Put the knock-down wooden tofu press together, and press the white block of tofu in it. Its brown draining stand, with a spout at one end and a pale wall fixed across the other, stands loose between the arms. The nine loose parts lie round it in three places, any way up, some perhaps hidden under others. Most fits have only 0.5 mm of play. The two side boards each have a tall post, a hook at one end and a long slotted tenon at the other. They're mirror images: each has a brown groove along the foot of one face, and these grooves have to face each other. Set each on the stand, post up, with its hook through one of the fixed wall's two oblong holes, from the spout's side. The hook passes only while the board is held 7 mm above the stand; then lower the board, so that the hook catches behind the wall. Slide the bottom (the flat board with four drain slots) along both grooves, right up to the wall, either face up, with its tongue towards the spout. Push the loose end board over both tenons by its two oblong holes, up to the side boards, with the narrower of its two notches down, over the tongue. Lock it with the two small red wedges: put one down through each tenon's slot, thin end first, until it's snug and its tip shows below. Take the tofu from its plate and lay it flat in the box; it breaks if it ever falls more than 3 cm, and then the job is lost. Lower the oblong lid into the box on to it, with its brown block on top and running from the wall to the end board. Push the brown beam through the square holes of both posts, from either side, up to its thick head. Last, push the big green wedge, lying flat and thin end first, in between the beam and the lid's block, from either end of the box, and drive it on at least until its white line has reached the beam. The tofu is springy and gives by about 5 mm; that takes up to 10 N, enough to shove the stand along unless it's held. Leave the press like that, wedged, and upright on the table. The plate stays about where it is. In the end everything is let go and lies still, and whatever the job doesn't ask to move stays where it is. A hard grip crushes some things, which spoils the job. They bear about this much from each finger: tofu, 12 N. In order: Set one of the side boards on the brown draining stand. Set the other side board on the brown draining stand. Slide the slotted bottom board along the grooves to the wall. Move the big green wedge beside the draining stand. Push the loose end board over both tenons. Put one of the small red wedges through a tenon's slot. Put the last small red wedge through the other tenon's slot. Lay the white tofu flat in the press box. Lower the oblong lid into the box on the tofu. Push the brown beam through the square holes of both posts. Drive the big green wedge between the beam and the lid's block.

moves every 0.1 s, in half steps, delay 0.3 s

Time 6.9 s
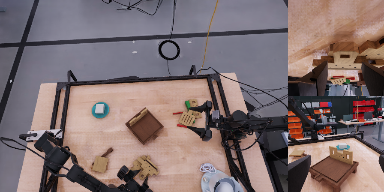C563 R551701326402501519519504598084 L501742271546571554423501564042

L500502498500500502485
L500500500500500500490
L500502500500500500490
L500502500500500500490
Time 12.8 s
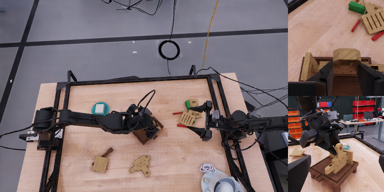C563 R551701326402501519519504598084 L510721333555571545566497425028

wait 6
L502502500
L504500496
L506500494
L506498492
L504498494
L502500496
L500500500
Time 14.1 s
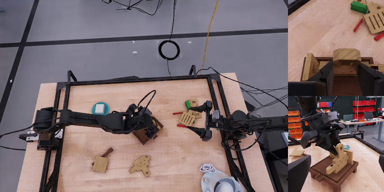C563 R551701326402501519519504598084 L509722334553571547566499425028

L500498500
L498498500
L498500502
hold
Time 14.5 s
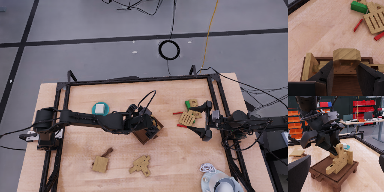C563 R551701326402501519519504598084 L509722334553571547567499425028

L502500496
L502498494
L502500494
L502498498
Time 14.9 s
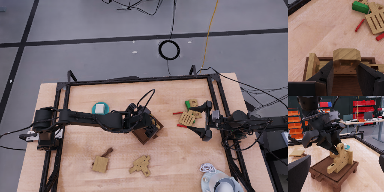C563 R551701326402501519519504598084 L509722334553571546566499425028

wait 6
L496500506
L491500513
L489502511
L491502509
L496504504
